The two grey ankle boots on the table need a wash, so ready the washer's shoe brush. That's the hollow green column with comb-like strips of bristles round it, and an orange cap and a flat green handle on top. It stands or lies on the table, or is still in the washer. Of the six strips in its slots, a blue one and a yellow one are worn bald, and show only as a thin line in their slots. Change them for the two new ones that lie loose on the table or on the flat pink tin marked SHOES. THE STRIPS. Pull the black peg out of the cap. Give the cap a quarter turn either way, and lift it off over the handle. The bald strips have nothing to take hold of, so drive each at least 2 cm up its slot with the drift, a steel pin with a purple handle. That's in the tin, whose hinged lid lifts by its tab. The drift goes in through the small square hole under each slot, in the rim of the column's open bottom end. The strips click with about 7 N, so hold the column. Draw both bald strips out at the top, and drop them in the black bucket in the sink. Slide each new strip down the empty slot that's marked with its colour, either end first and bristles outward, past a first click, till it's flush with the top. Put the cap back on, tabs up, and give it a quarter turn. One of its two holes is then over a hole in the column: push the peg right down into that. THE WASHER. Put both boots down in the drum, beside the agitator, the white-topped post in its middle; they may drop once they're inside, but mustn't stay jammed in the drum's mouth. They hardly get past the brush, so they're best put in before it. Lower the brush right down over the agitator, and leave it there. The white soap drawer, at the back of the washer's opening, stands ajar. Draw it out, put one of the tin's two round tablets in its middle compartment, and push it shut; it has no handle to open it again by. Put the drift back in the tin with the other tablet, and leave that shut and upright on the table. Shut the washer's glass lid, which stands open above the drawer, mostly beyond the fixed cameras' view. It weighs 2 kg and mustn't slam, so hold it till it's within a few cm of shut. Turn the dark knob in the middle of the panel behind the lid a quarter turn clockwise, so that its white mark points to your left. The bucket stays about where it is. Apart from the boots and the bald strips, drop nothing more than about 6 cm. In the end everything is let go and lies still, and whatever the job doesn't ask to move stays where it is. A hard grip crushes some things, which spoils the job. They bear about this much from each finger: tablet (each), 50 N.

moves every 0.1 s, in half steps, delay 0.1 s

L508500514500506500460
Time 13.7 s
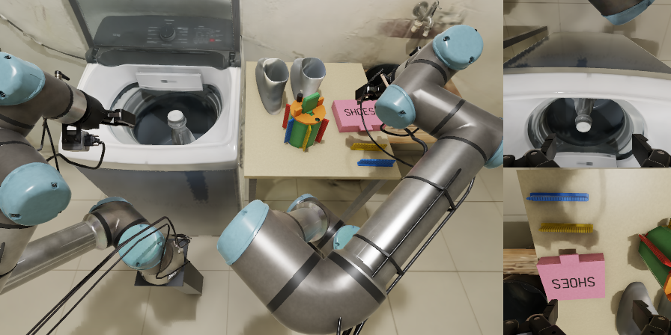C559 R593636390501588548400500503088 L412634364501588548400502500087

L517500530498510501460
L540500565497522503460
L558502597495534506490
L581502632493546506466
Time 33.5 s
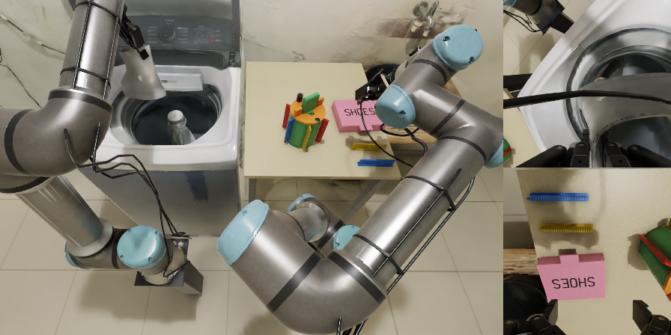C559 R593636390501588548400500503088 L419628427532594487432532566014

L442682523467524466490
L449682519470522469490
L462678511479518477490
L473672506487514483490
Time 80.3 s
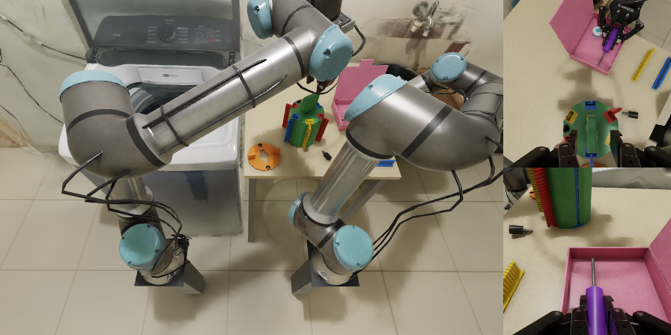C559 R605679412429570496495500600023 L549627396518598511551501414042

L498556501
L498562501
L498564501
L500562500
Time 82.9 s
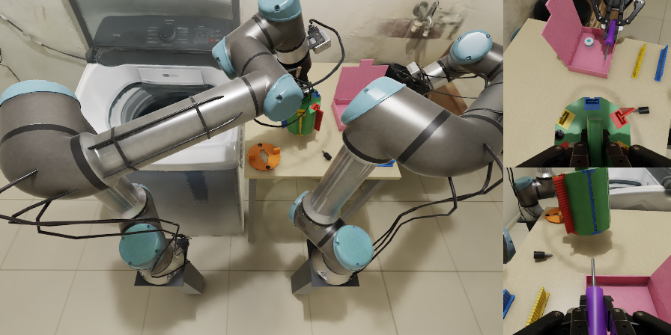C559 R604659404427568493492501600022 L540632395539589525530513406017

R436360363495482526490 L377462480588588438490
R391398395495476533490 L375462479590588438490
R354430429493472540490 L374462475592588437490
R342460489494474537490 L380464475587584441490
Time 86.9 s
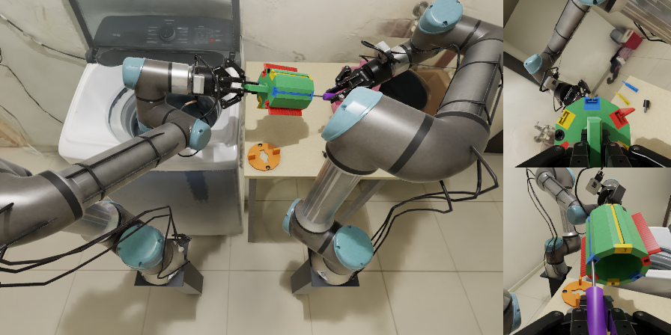C559 R561637396413542473470500595022 L506622389597523512487582444017

R493498498
R486494496
R475490493
R466486489
R457482488
R450480486
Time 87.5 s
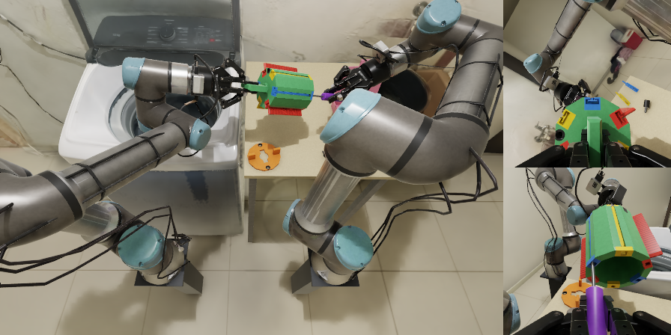C559 R559636395414542473470500595023 L506622389597523512487582444017

R452480485
R458484485
R470488490
R479490494
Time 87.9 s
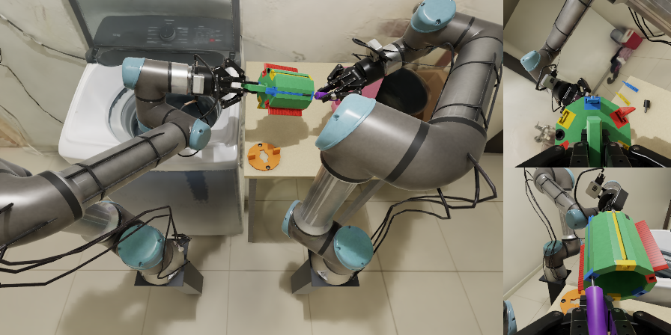C559 R553634393413542473470500595023 L506622389597523512487582444017

R500498500
R518506505
R541516513
R563524521
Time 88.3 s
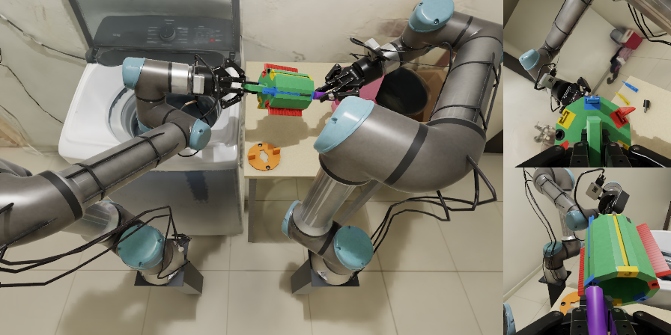C559 R552633393413542473470500595023 L506622389597523512487582444017

R576530525
R586532529
R577522542
R568510553
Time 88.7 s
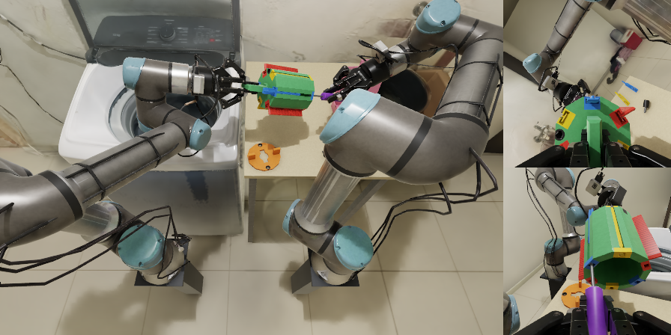C559 R560637395413542473470500595023 L506622389597523512487582444017

R545492566
R524476572
R509472566
R500474556
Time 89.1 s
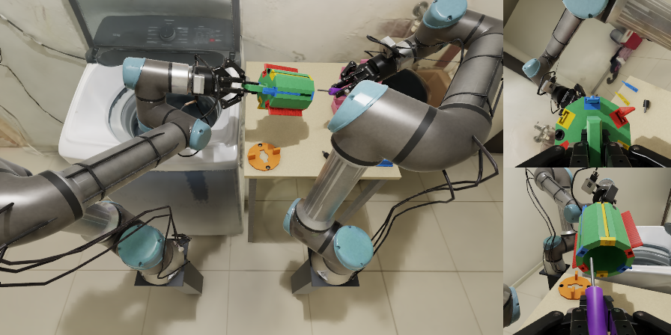C559 R566636402413542473470500595023 L506622389597523512487582444017

R497482538
R497488526
R498494515
R500496508
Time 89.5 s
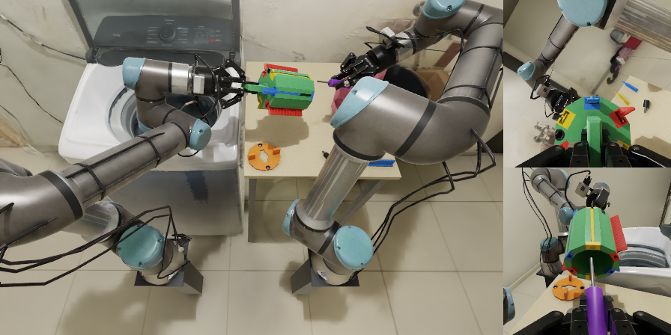C559 R566634408413542473470500595023 L506622389597523512487582444017

R501498504
hold
hold
hold
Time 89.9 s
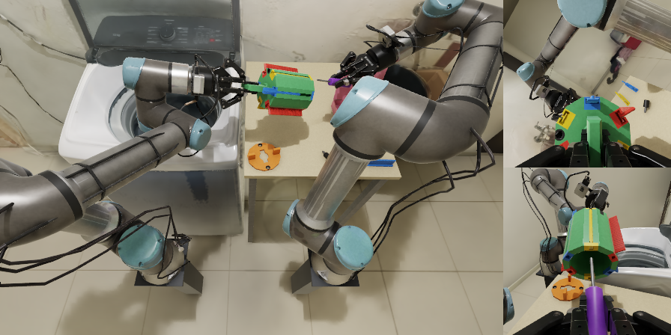C559 R566633408413542473470500595023 L506622389597523512487582444017

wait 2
R494496495500502500490
R487490491499504496490
R484488488499506496490
R481484485498508494490
R480488487500506494490
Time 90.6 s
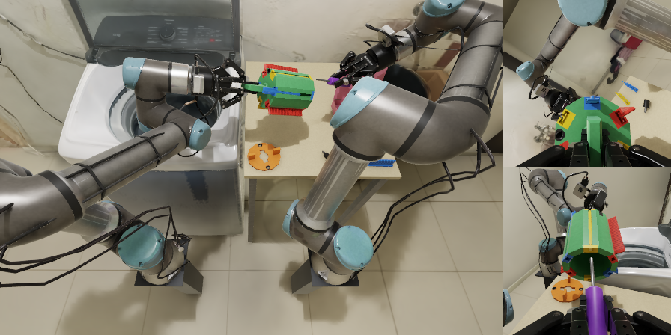C559 R565633408413542474471501596023 L506622389597523512487582444017

R478492490
R478496490
R477500492
R477502492
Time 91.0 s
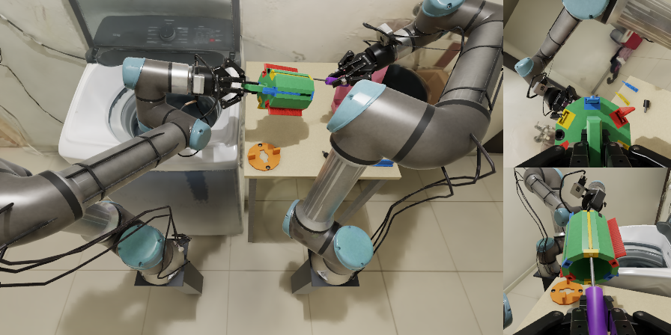C559 R563631407414544475473502596023 L506622389597523512487582444017

R477502492
R484502494
R488500495
R493500496
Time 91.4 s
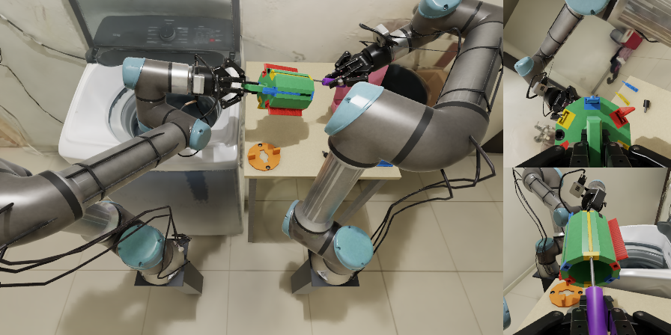C559 R561632406414544476474502596023 L506622389597523512487582444017

R495500497
hold
hold
hold
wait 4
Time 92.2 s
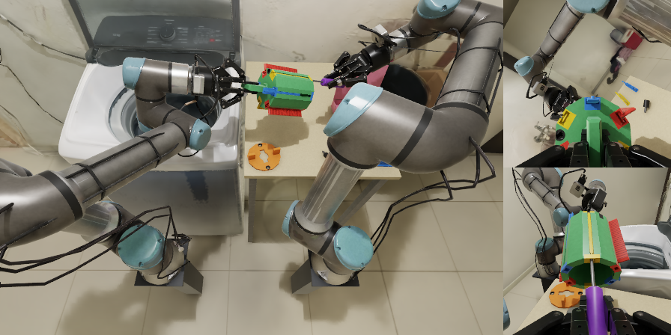C559 R560632406414545476474502596023 L506622389597523512487582444017

R493498498499500502490
R485496498
R473492493499498504490
R464488492
R457484488
R452482487
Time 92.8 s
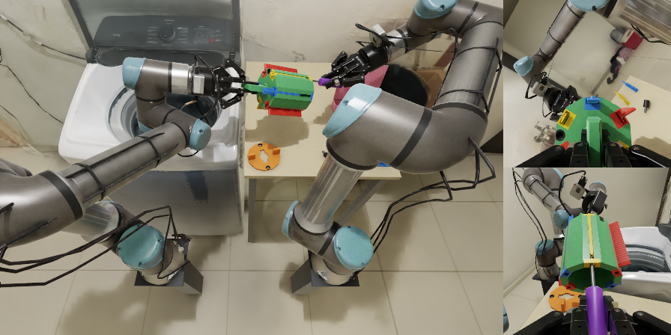C559 R557631405413543475473502596023 L506622389597523512487582444017

R454482487
R459482487
R470488490
R479490494
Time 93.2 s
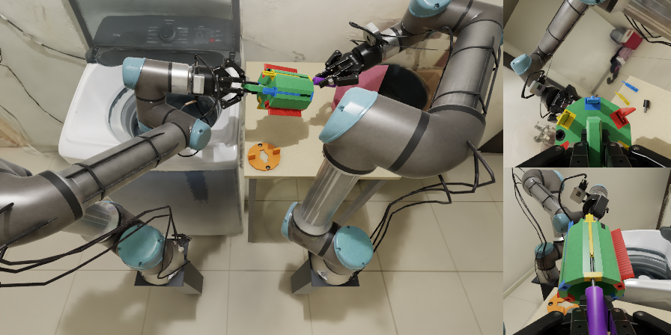C559 R552629403413543475473501596023 L506622389597523512487582444017

R500500500
R521508506
R546518513
R567526522
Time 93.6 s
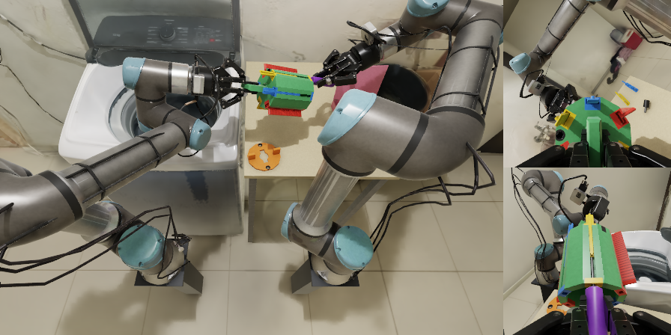C559 R551629403413543475473501596023 L506622389597523512487582444017

R581532526
R588534528
R579532527
R567528522
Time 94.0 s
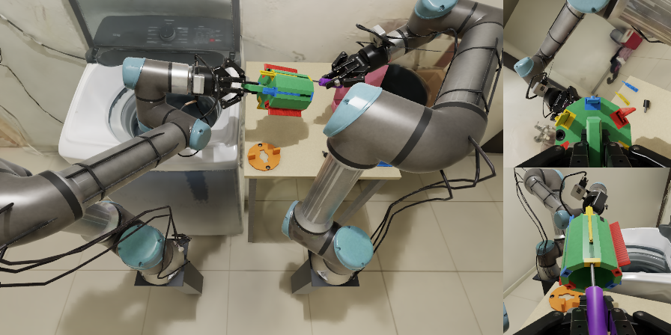C559 R559632406413543475473502596023 L506622389597523512487582444017

R549520517
R531512512
R519506507
R510504505
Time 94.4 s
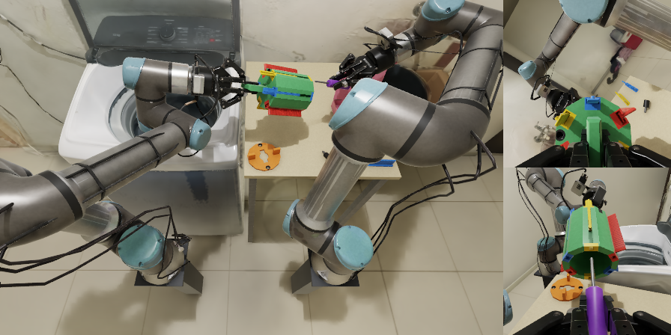C559 R565635408413543475473502596023 L506622389597523512487582444017

R507502502
R505502503
R504500501
hold
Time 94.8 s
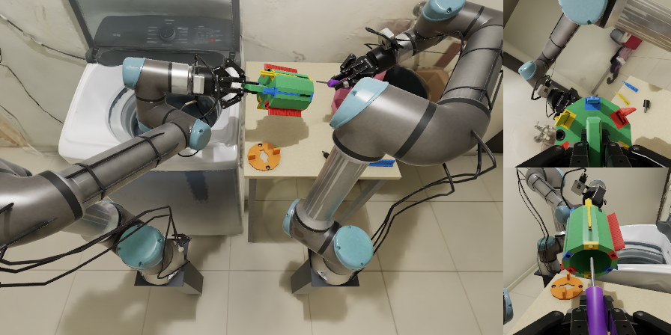C559 R566635408413543475473501596023 L506622389597523512487582444017

hold
hold
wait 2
R513510500501502496490 L505500503496498507490
R526520503502506493490 L512500505493496512490
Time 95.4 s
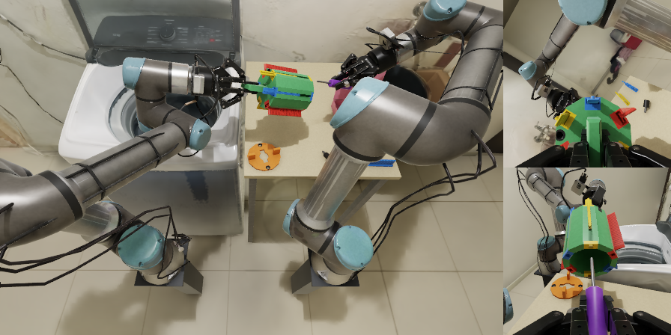C559 R567635408413543475473501596023 L506622389597523512487582444017

R562546506504510484490 L527500515484492530490
R592568508504516478490 L542502521478490546490
R629594512505522469490 L564504531467484570490
R656612514506526463490 L578506537458480590490
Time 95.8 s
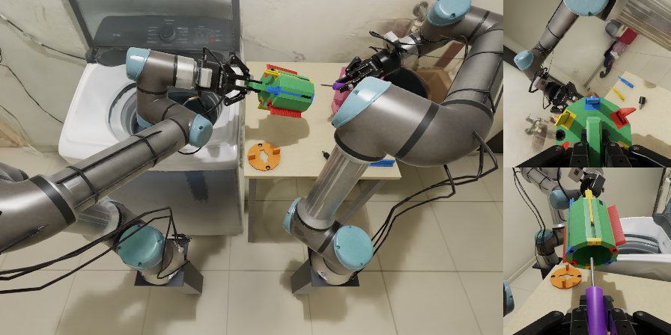C559 R573640409415548479476502597023 L509622391593534513480577439017

R670622516507528460490 L589510540450476605490
R676626516508528458490 L594514541444474615490
R661614515508526462490 L596538542442474622490
R643600512506524465490 L598558542443472623490
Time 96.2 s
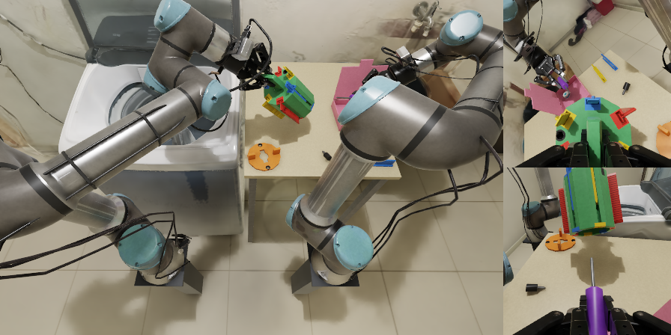C559 R592654411422561489487502599023 L520623397572569510461551423017

R611578509505518474490 L586578537448476612490
R583558506504514480490 L574594530456480599490
R553538503502508487490 L550594521469486570490
R532522501502506491490 L531588512482492543490
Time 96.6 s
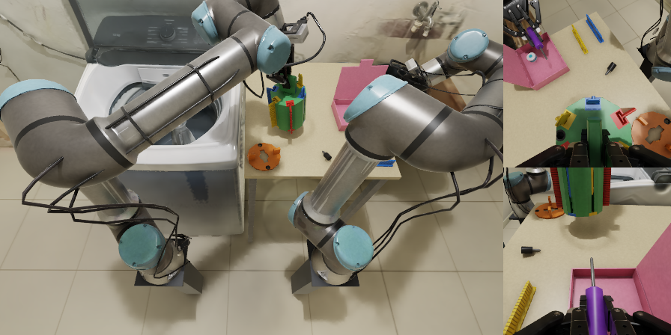C559 R607664412429570497496500600023 L531631402533594497455513412017

R516512499 L516572506490496524490
R506506500 L509558502495498512490
L504540501498498507490
L502530499
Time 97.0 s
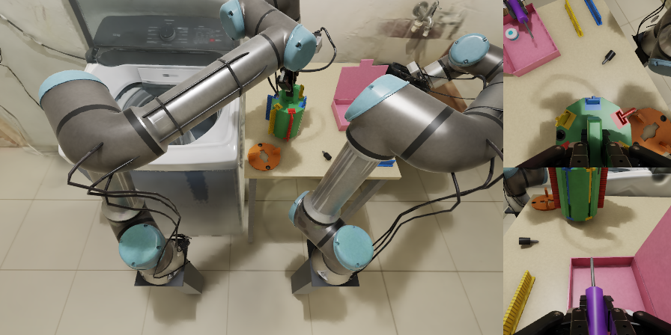C559 R610666412431572498498500600023 L534640403520598492456501410017

L500518500499500502525
L500510500500500500525
L500506500500500500525
L500504500500500500525
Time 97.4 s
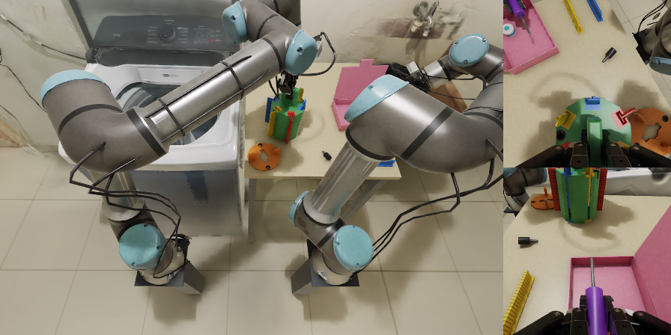C559 R610666412431573499498500600023 L534643403519598491457500410018

L500502500500500500522
L500500500500500500506
hold
hold
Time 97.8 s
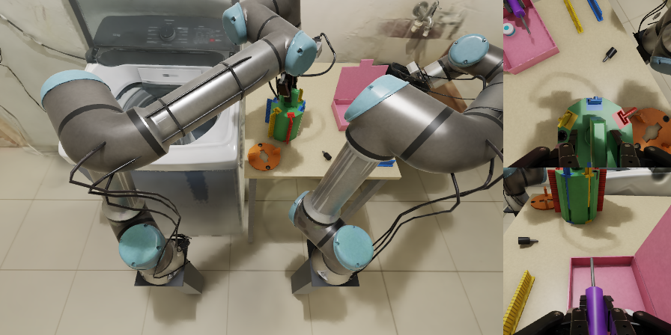C559 R610666412431573499498500600023 L534643403519598491457501410041

R490512501 L496484501
R479524500499498502490 L494470502
R471540500 L481438499501490496494
R465552500 L472410498501482489494
R471556500 L455410482503454474494
R479558500 L440416466503430460490
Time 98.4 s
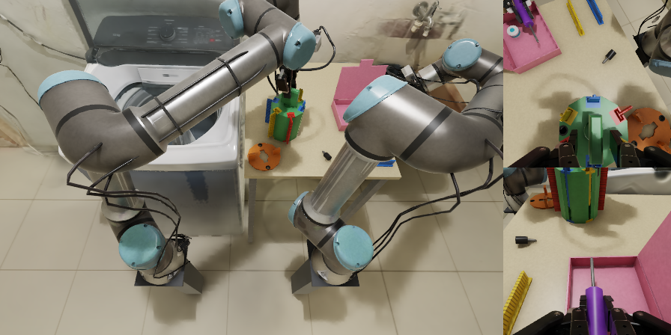C559 R607670412431572498497500600023 L532637403521597492460501409040

R487552500 L432436454503410447500
R494546500 L425454443503398439500
R496534501 L421486438503392434500
R498526501 L419512437505388432500
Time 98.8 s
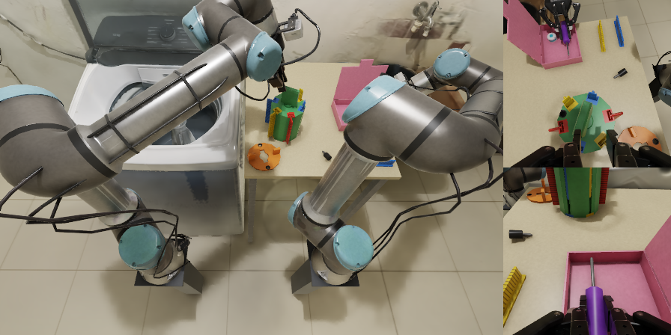C559 R605676412431572498497500600023 L525629398540591505493508401032

R500516500500500500514 L427560443505400438500
R500510500500500500514 L435598450502412445500
R500506500500500500514 L449614461501432456500
R500504500500500500514 L458616471500448466500
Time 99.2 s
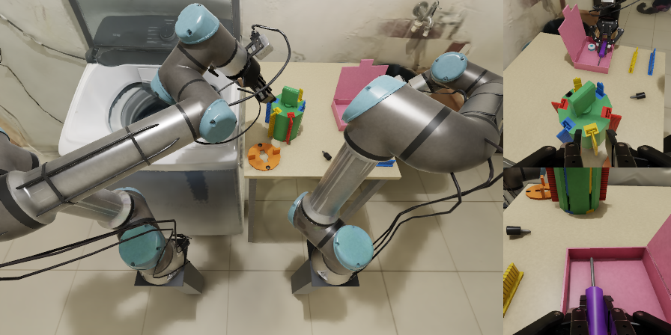C559 R605678412431572498497500600025 L516634392555579528537506407031

R501504502500500500509 L470596478501462475500
R501502502 L479576485501474483500
L486550489501482489500
L492530494500490494500
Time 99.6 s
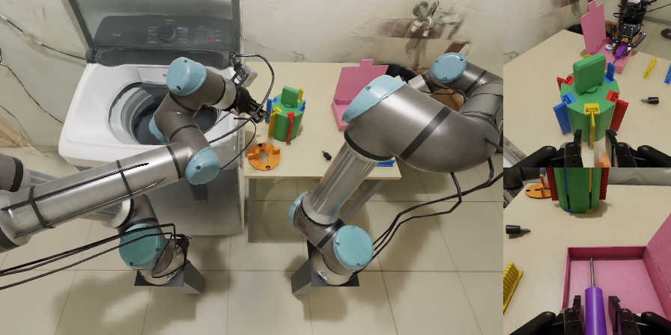C559 R605679412431572498497500600036 L512646389558572538554501416031

L495516497499494496500
L498508499
hold
hold
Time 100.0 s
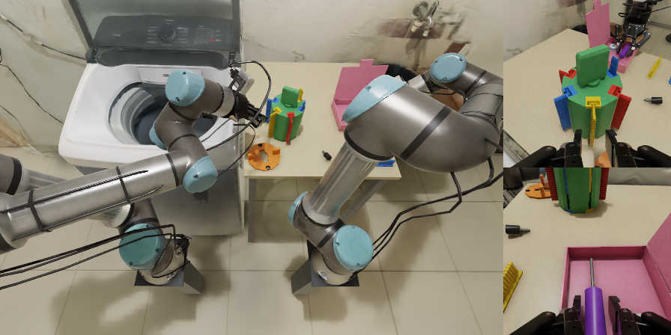C559 R605679412431572498497500600036 L511649388558571540556500417031

hold
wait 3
R499482498
R499464498
R501422502501496498464
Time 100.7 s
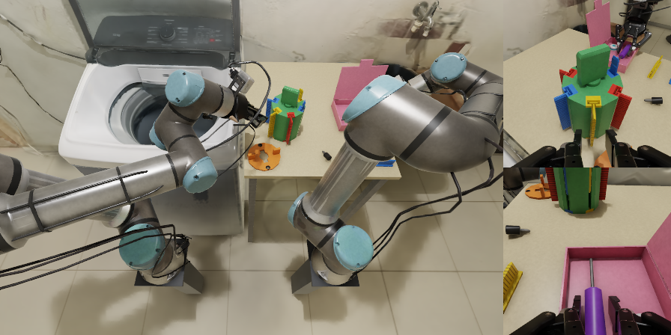C559 R605678413431572498497500600036 L511649388559571540557500418031

R500384506503490495464
R498342521511472488464
R496314537518454482490
R494294550525440478478
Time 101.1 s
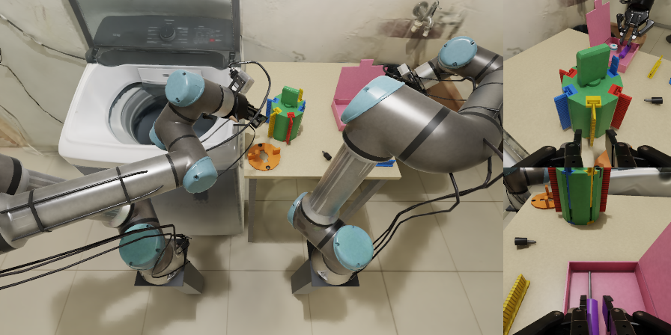C559 R605666414432573496492499600015 L511649388558571540557500418031

R494286556528430475493
R491310569535414469500
R491338582541400463500
R490388593546388459500
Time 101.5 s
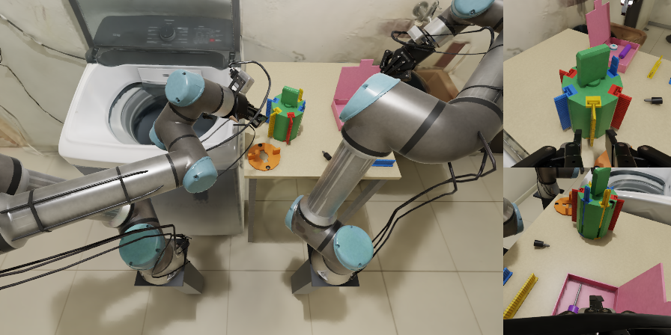C559 R605641421443581487464490593001 L511649388559571540557500418031

R490430601550380456500
R490462605551374454500
R491482611553372453500
R492492607550380456500
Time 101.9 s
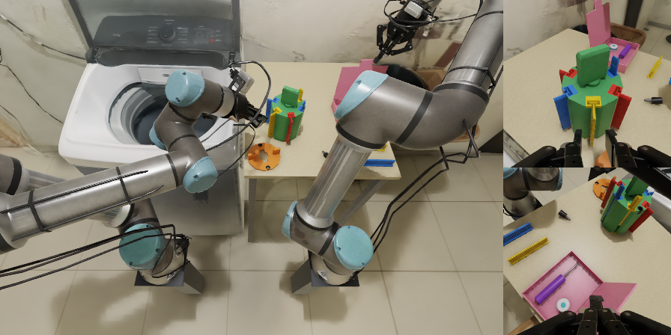C559 R604631432467593483423484562001 L511649388559571540557500418031

R493496602546386457500
R494498585537406464500
R493500569531424470500
R494498550523444479500
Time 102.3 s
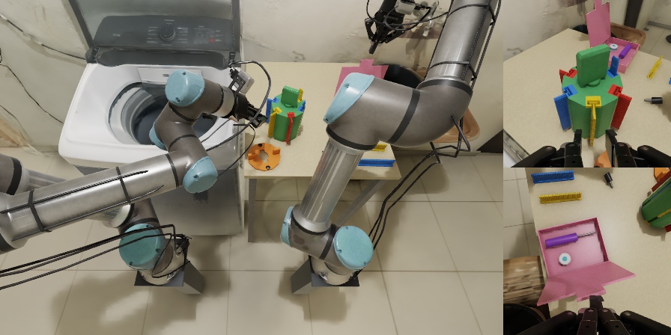C559 R603630444490599491402492516001 L511649388559571540557500418031

R496498537516458485500
R499498523510474491500
R500498513507484494500
R500500506503492497500
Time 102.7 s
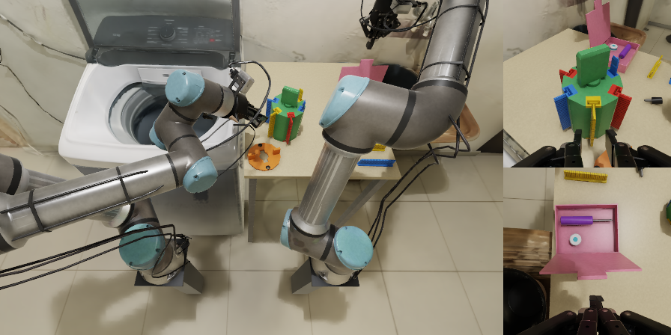C559 R602630450498600498400498497001 L511649388559571540557500418031

hold
hold
hold
hold
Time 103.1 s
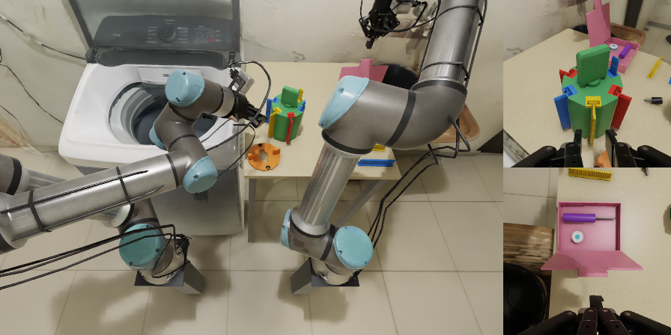C559 R602630450499600499400499494001 L511649388559571540557500418031

R500518500
R500536500
R501564496
R502586491
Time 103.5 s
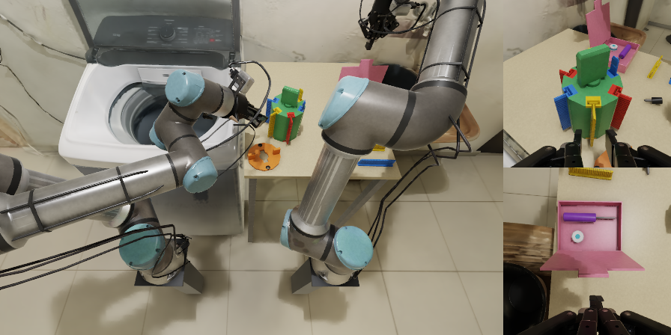C559 R602632450500600499400500494001 L511649388559571540557500418031

R503576460
R504560430
R507542404
R508530387
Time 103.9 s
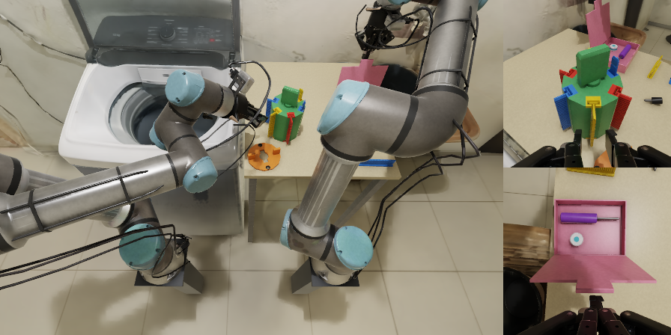C559 R602641446500600499400500494001 L511649388559571540557500418031

R508532381
R508536379
R509548383
R507558385
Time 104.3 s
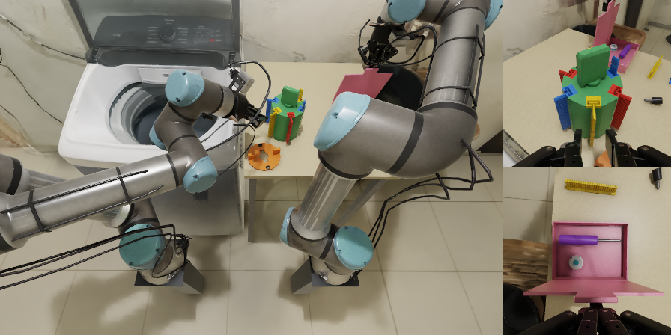C559 R603644432500600499400500494001 L511649388559571540557500418031

R508572395
R507584404
R506596417
R505604425
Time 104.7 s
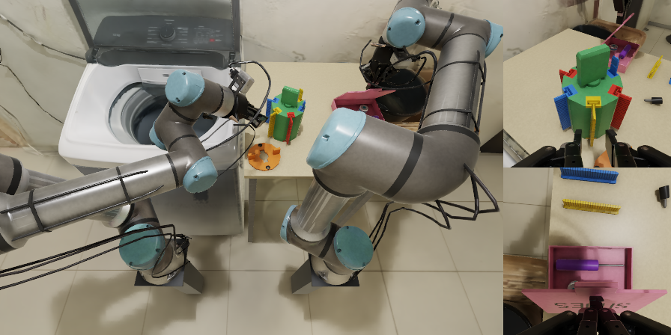C559 R604652420500600499400500494001 L511649388559571540557500418031

R504602443
R503598453
R503584468
R501572477
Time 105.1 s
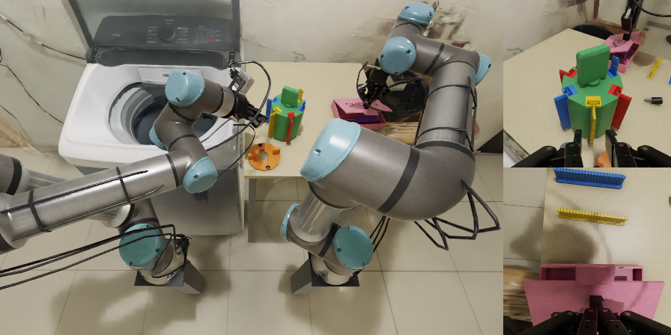C559 R604664412500600499400500494001 L511649388559571540557500418031

R502556485
R502544491
R503530495
R501518498
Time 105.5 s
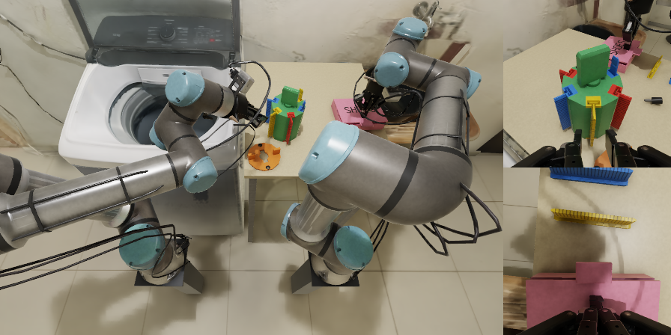C559 R604672410500600499400500494001 L511649388559571540557500418031

R502510499
R502504499
hold
hold
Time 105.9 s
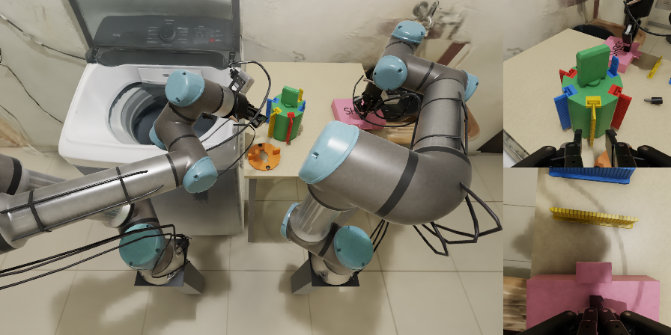C559 R605673410500600500400500494001 L511649388559571540557500418031

R502484499 L509512503
R500466500 L517524508500498500500
R486430496496514501536 L527536513
R474396495497528503536 L534544517
R440390487493562506536 L538548522
R410396479491590511536 L538548524
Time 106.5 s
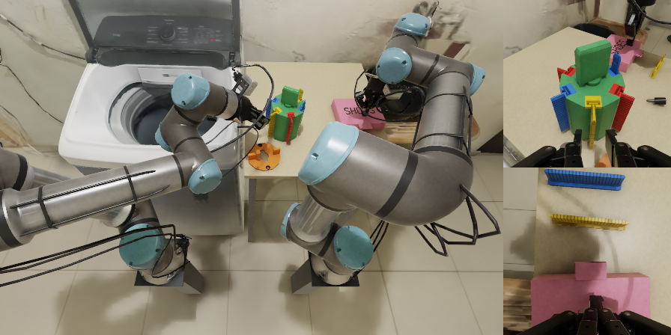C559 R603667409499600498400499499007 L514653389558571540557500418031

R386408474489614514522 L534542523
R372418469490630515507 L529536521
R365424467488638516500 L521526515
R361428466488640516500 L515518510
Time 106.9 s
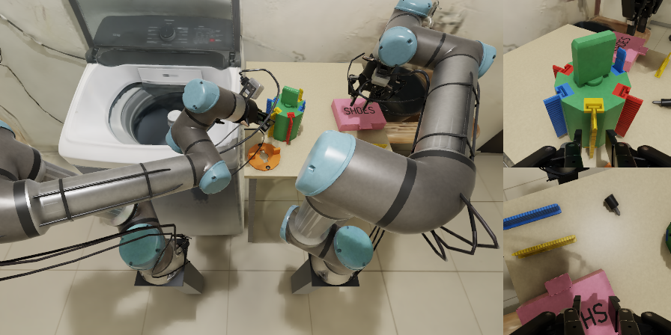C559 R591656406493600496409495541036 L518658392558571540558500418031

R360430464488642516500 L508510506502498499468
R358430465489642518500 L505504503502498499468
R358430465489644518500 L502502501502498499468
R359430467487644519500
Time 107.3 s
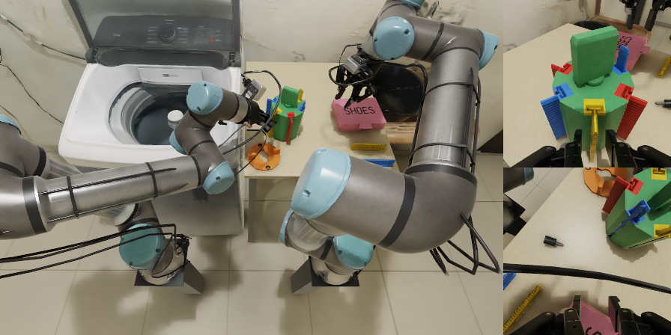C559 R575647402484599499448493585036 L520659393558570541558500418026

R366434469489636518500 L500500500500500500478
R372436469488630516500 L500500500500500500494
R392446474489610514500 L500500500500500500494
R408456477491592513500 L500500500500500500494
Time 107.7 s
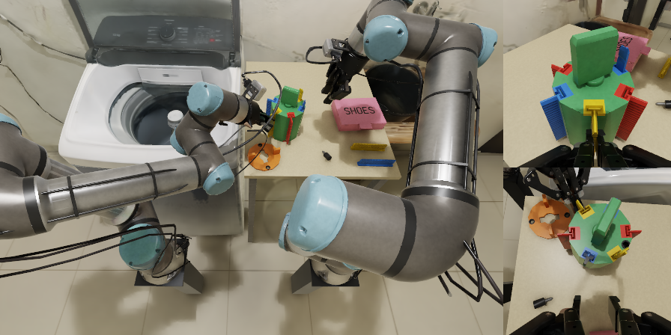C559 R558639399478597505504496600036 L520660393558570542558500419006

R432466483495568510500
R448476488496550507500
R467484493497532505500
R480490496499518502500
